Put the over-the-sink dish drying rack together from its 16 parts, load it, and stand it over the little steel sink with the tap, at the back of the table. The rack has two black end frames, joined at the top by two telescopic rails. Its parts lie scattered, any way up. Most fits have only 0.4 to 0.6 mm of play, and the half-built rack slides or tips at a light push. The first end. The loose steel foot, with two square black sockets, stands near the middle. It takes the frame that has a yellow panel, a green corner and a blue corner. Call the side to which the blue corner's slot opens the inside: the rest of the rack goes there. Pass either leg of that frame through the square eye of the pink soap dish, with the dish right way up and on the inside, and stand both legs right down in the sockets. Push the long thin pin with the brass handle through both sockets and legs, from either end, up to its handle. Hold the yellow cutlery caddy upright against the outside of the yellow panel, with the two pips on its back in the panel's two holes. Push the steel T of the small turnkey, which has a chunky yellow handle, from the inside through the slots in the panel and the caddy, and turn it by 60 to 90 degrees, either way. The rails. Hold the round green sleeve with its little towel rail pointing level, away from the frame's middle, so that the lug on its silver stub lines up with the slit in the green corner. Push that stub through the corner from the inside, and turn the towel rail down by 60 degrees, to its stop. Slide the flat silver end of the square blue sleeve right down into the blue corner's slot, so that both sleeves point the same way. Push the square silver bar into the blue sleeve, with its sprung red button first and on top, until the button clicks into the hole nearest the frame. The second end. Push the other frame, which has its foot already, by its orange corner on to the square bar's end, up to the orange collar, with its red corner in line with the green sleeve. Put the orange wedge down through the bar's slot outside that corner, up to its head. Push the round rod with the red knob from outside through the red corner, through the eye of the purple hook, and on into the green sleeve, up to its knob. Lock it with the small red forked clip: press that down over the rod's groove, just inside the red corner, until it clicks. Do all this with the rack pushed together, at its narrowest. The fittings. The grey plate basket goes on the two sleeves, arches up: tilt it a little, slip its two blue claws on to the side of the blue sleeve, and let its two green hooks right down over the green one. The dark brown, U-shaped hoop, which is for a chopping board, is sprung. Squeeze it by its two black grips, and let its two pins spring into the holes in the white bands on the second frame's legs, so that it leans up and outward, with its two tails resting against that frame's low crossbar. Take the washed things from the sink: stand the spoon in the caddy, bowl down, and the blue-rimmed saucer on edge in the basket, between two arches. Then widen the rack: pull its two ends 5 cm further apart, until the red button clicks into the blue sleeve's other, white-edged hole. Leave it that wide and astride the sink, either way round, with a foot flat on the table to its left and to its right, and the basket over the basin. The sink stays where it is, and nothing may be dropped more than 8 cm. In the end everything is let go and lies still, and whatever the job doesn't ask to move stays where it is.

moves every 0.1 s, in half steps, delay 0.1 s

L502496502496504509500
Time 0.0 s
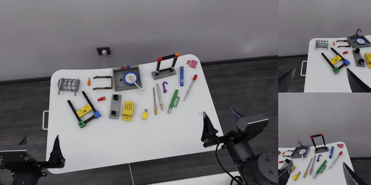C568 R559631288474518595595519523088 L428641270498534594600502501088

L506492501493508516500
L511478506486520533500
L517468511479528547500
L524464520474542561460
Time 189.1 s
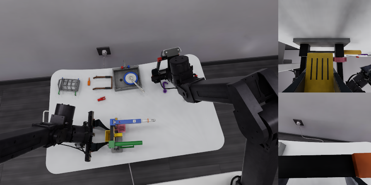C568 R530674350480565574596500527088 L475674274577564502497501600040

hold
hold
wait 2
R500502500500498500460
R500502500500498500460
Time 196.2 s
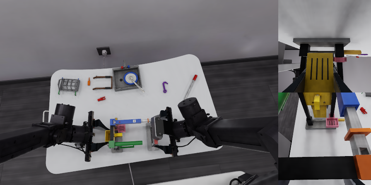C568 R513674277423564496494500600082 L475674274577564502497501600040

R494500501
R488500500
R485500499
R485500499
R488500500
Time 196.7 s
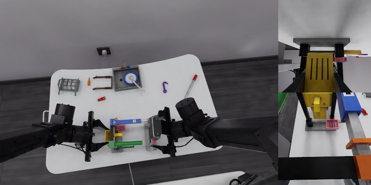C568 R511674277423564496494500600082 L475674274577564502497501600040

R490500500
R496500501
hold
hold
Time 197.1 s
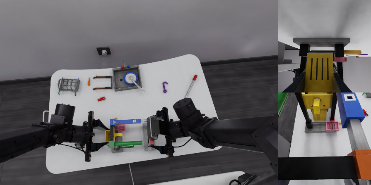C568 R510674277424564496494500600082 L475674274577564502497501600040

hold
R500500502502500500514 L500500500500500500514
R500500502502500500507 L500500500500500500509
R500500502502500500506 L500500500500500500507
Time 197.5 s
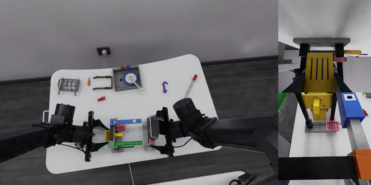C568 R509673277423563496494499600087 L476673274578563501498501600049

R504506497 L498506500
R505506495 L496506501
R505506497 L496506501
R505506497 L496506501
R504506497 L498504500
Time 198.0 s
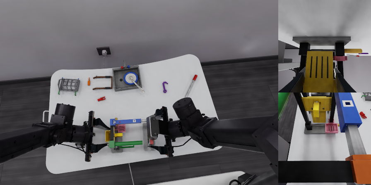C568 R509673277423563496494499600088 L476674274577564501498501600048

R512498500 L488498500
R520488500 L478494500
R531476502 L461486498
R539470500 L453480497
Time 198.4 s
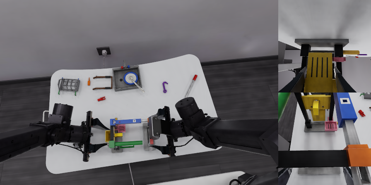C568 R513671278424565498495498600088 L472673274576565502497501600048

R532474498 L460480496
R525480495 L474484495
R513490491 L489490498508508498500
R503496493 L498494500515514501500
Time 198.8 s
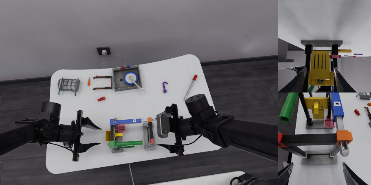C568 R518667278424565498495498600088 L465671274576565502498500600048

R499498494 L498500509530524506500
R499498496 L495506515543534510500
R499498496 L490510522554544515500
R497498496 L491512524559550519500
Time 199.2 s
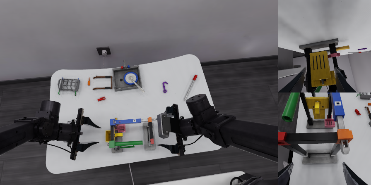C568 R518667278424565497495498600088 L464672277573568503517477596048

L489514525561556520479
L487516527564560522479
L486514529566562523488
L486514529564564524500
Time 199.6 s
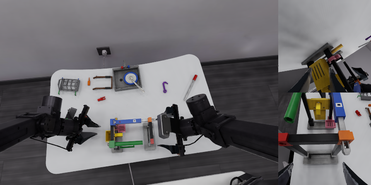C568 R518667277424564496494499600088 L462674282565575507551449569028

L486512531562566524500
L486512533562568526500
L486512533561570526500
L484510534559570529500
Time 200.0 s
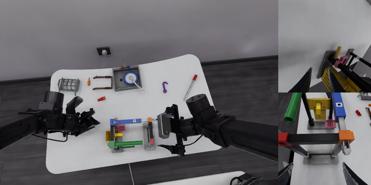C568 R518667277424564496494499600088 L460676287557581511579442521028

L483508536557570529500
L485508536555572530500
L485506538553572532500
L485506538553574532500
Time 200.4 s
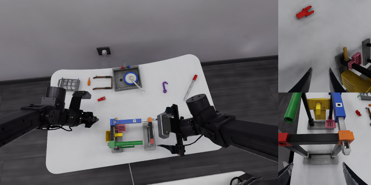C568 R518667277424564496494499600088 L457678293548586516585459468028

L484502540552574532500
L484502540548574535500
L486500540546574537500
L486500540544576538500
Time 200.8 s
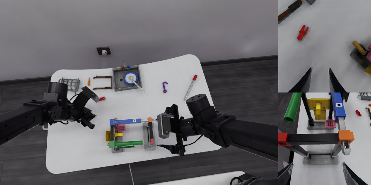C568 R518667277424564496494499600088 L455678299538590522565490425028

L486498540543576538500
L484496540541576539500
L486496540539576541500
L486494542537576543500
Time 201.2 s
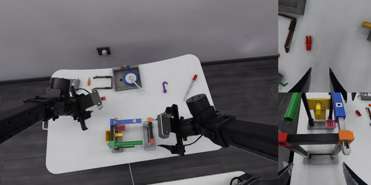C568 R518667277424564496494499600088 L452678306529592528523522405028

L488492541535576544500
L486490542534576544500
L486490542530576547500
L486490542530576549500
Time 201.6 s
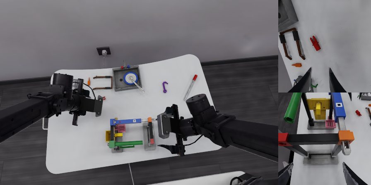C568 R518667277424564496494499600088 L449677312519592535471539413028

L488488541526576550500
L488488541525576552500
L488488541523576554500
L488490541521574555500
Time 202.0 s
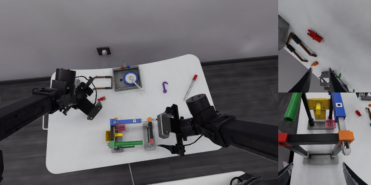C568 R518667277423564496494499600088 L447676319509591542424533444028

L488492541517568554500
L488494543515564552500
L490502539511554543500
L491508537510544537500
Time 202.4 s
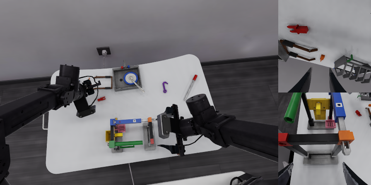C568 R517667277423564496494499600088 L445676326500588547402510481028

L495506524506526521500
L497500513504510509500
L498494509
L500494508
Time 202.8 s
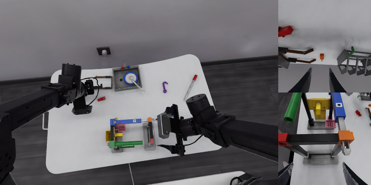C568 R517667277423564496494499600088 L445677328498587549400502492028

L499496506
L499498504
L499498504
hold
hold
